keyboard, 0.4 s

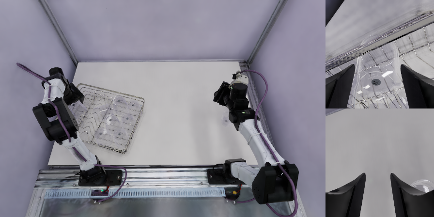R 274 757 526, -2 45 89, 95 28 -12, 43. L -479 864 529, -24 95 21, 69 1 72, 74. Camera 960, -1 86 51, 100 1 0

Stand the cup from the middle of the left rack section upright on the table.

L> d10 r94 s6 i13 e1 j6 x41
